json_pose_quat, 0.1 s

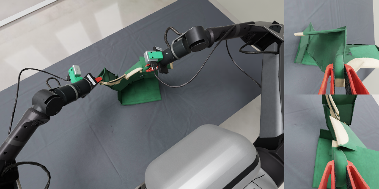R 477 -150 307, 35 61 -71, 92 -38 12, 12. L 546 53 308, 25 -70 -67, -16 -71 69, 12. Camera 218 67 926, 27 -19 -94, -58 -82 0
{"right": {"position": [0.477, -0.150, 0.307], "rotation": [0.163, -0.756, -0.532, -0.345], "gripper": 0.012}, "left": {"position": [0.546, 0.053, 0.308], "rotation": [0.380, 0.912, -0.027, 0.151], "gripper": 0.012}}

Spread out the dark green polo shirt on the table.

{"right": {"position": [0.486, -0.154, 0.313], "rotation": [0.165, -0.758, -0.527, -0.348], "gripper": 0.000}, "left": {"position": [0.555, 0.045, 0.311], "rotation": [0.384, 0.910, 0.000, 0.157], "gripper": 0.000}}
